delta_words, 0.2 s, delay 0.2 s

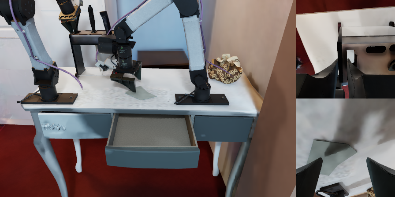R -56 457 903, 1 98 21, 22 -21 95, 87. L -339 277 1066, 13 91 40, 99 -9 -13, 16. Camera 489, 0 51 86, 100 0 0

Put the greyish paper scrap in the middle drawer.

R right 13 up 9 near 3 tipnear 9 ccw 2 open 1 L left 1 down 3 near 1 tipnear 1 close 16
